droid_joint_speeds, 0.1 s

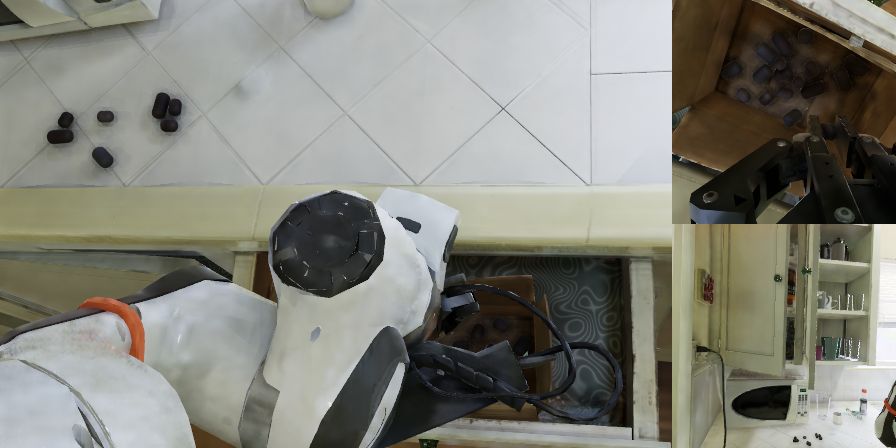R joints -14 14 -18 -150 16 164 -46, 351 -247 -72, 0 0 -100, 3 100 0, 17. Camera 174 -311 711, 38 11 -92, -35 -90 -26

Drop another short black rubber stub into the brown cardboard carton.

[0.13, -0.24, -0.19, -0.04, -0.27, -0.19, 0.22, 0.52]
